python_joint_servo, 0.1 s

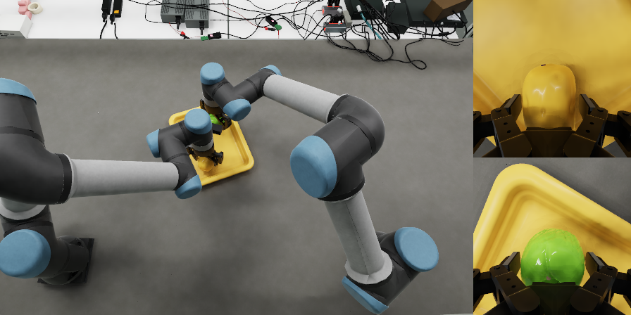R joints -143 -43 73 -120 -90 79, 518 33 42, 0 0 -100, -66 -75 0, 80. L joints -245 -63 110 -138 -90 -48, 352 70 32, -1 0 -100, -31 -95 0, 69. Camera -76 -22 1027, 40 -2 -91, -2 -100 2
right.servo_j([-2.498, -0.755, 1.277, -2.088, -1.568, 1.371])
right.gripper.move(0.080)
left.servo_j([-4.282, -1.095, 1.928, -2.405, -1.579, -0.830])
left.gripper.move(0.069)

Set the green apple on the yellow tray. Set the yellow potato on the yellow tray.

right.servo_j([-2.499, -0.761, 1.272, -2.080, -1.568, 1.370])
right.gripper.move(0.085)
left.servo_j([-4.282, -1.105, 1.924, -2.391, -1.579, -0.830])
left.gripper.move(0.085)
